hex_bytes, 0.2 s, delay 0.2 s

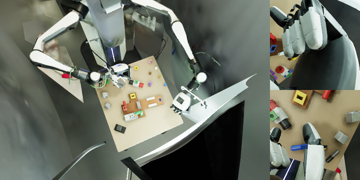R -57 1349 442, 4 100 -5, -69 -1 -72, 46, tips 42 109 67, 46 38 74, 22 75 5, 35 74 -9, 46 75 -28. L 289 1391 289, -14 98 11, -71 -2 -70, 34, tips 39 -104 73, 39 -44 75, 22 -73 14, 36 -74 -2, 51 -73 -16. Camera 1452, 0 96 28, 100 0 0

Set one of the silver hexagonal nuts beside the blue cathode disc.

7BF8A77E37A46D4915730800800800800800800800800800800800800800800800800800800800800800A94800800800800800800800800800800800800800800800
